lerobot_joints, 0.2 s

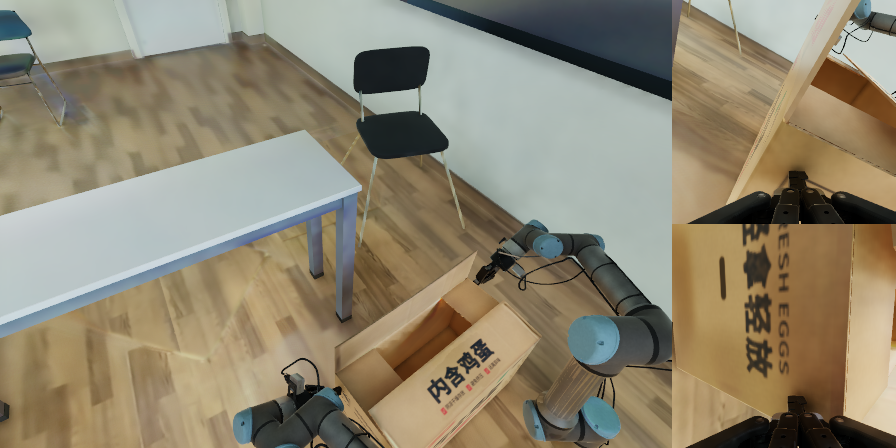R joints 58 -84 93 -69 -47 -47, 522 -302 306, 4 77 -63, -8 63 77, 0. L joints 101 -89 111 -93 -152 -98, 438 333 297, 2 -89 -45, -87 -24 43, 0. Camera 30 570 1442, 63 -36 -69, -50 -87 0
{"right_j1.pos": 58.4, "right_j2.pos": -84.1, "right_j3.pos": 93.3, "right_j4.pos": -69.1, "right_j5.pos": -47.1, "right_j6.pos": -46.7, "right_grip.pos": 0, "left_j1.pos": 101.1, "left_j2.pos": -89.1, "left_j3.pos": 110.5, "left_j4.pos": -93.1, "left_j5.pos": -151.7, "left_j6.pos": -97.9, "left_grip.pos": 0}

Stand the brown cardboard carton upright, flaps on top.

{"right_j1.pos": 57.1, "right_j2.pos": -83.9, "right_j3.pos": 92.1, "right_j4.pos": -67.1, "right_j5.pos": -47.8, "right_j6.pos": -48.4, "right_grip.pos": 0, "left_j1.pos": 102.4, "left_j2.pos": -88.8, "left_j3.pos": 108.2, "left_j4.pos": -89.8, "left_j5.pos": -150.6, "left_j6.pos": -95.6, "left_grip.pos": 0}
